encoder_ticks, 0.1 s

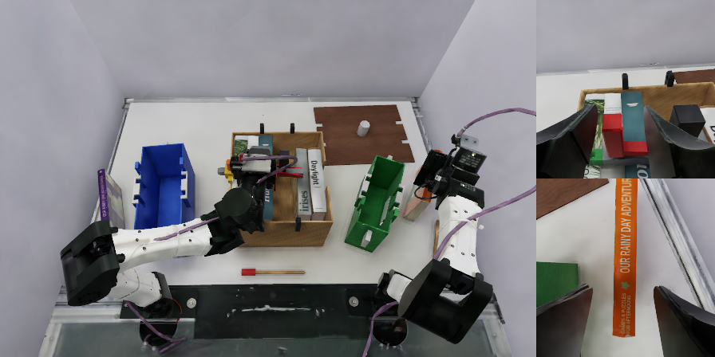R joints -27 66 52 -26 -2 -2, 291 -456 167, 68 -33 -65, -43 -90 1, 56. L joints -65 80 48 46 -60 13, 293 38 300, 99 -7 12, -6 -100 -2, 46. Camera -162 15 944, 51 -1 -86, -1 -100 0
1737,2801,2634,1752,2031,2026,56,1304,2954,2591,2574,1361,2200,46

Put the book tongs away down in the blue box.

1737,2801,2634,1752,2031,2026,56,1306,2929,2642,2456,1419,2219,46
